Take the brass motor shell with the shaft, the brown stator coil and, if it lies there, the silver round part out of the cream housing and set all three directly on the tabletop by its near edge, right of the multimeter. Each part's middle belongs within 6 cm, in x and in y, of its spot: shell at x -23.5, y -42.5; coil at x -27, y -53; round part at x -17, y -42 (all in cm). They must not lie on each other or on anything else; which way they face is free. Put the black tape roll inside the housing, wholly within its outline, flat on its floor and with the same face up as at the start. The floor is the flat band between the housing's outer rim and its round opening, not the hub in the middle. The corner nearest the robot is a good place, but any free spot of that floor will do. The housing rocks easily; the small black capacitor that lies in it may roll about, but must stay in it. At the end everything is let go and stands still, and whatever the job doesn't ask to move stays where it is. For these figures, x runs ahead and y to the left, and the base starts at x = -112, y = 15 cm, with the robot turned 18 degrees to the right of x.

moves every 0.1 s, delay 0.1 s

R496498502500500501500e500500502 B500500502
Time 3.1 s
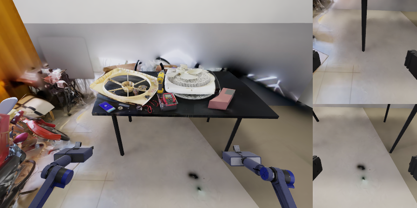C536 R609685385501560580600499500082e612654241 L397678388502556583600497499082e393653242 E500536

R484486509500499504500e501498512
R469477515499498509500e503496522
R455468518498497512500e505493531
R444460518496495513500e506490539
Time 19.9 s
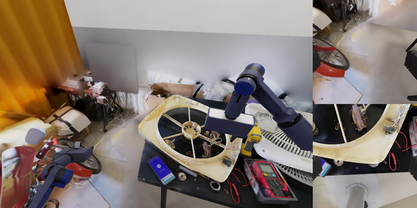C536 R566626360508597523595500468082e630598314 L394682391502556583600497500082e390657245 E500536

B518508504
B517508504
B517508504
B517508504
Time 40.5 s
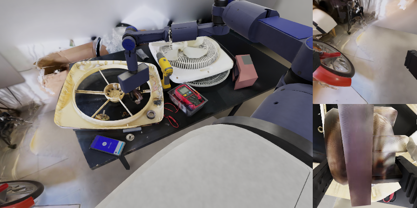C553 R474654383500600499575500566052e559564391 L316675276445556562573497568082e413650166 E457553

R500492501
R499497500
hold
hold
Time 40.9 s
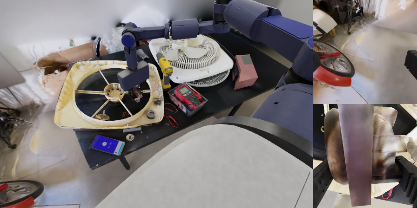C553 R474651383500600499576500566052e560562392 L316675276445556562573497568082e413650166 E457553

R507495499500502500490e507497501
R526482497500507500490e527489504
R548469493500512500490e549481504
R563463488500515500490e564478501
R567465483500515500490e566479496
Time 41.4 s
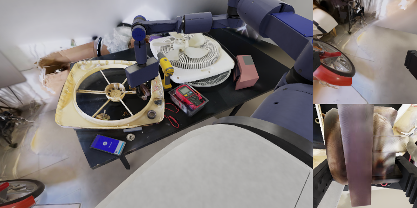C553 R489641380500600499584500555052e573557392 L316675276445556562573497568082e413650166 E457553

R559472481501513500490e558483492
R538483486501508500490e537491493
R515493496500503500490e515497497
R503498500
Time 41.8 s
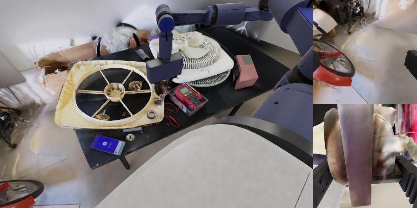C553 R510631373501600500591499541052e593551390 L316675276445556562573497568082e413650166 E457553

hold
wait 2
R504503504499502500490e505500499
R515510515498509500490e520502495
R533519530497517500490e538503489
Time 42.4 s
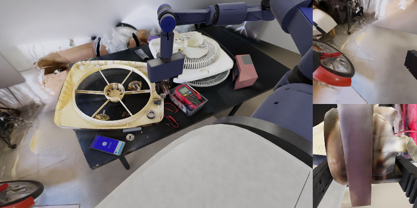C553 R512633376500600498593500536052e600551388 L316675276445556562573497568082e413650166 E457553

R552527542495524501490e555502481
R571532549495530501490e565501472
R588535549497534500490e568498463
R606537546498537499490e569495454
